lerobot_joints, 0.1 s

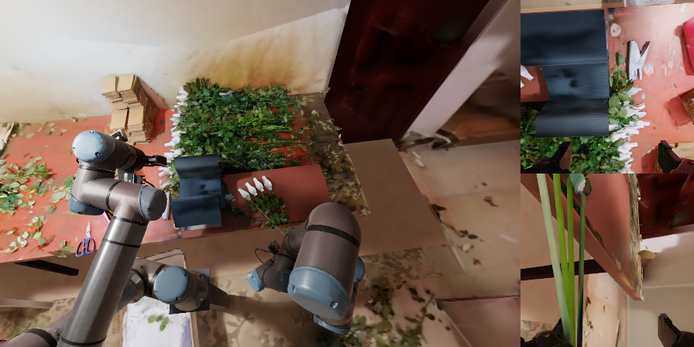R joints 151 -73 151 -117 -144 -114, 142 -218 28, 49 -79 -36, 7 -38 92, 87. L joints 71 -125 113 -102 -81 -14, 377 361 415, 45 1 -89, 3 100 2, 88. Camera -127 -3 1103, 52 -3 -85, -10 -100 -2
{"right_j1.pos": 151.3, "right_j2.pos": -72.6, "right_j3.pos": 151.3, "right_j4.pos": -117.3, "right_j5.pos": -144.4, "right_j6.pos": -114.3, "right_grip.pos": 99, "left_j1.pos": 71.0, "left_j2.pos": -125.4, "left_j3.pos": 113.0, "left_j4.pos": -102.3, "left_j5.pos": -81.0, "left_j6.pos": -14.4, "left_grip.pos": 100}

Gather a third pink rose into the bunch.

{"right_j1.pos": 150.2, "right_j2.pos": -72.6, "right_j3.pos": 152.2, "right_j4.pos": -119.1, "right_j5.pos": -145.2, "right_j6.pos": -115.4, "right_grip.pos": 99, "left_j1.pos": 71.0, "left_j2.pos": -125.4, "left_j3.pos": 113.0, "left_j4.pos": -102.3, "left_j5.pos": -81.0, "left_j6.pos": -14.4, "left_grip.pos": 100}
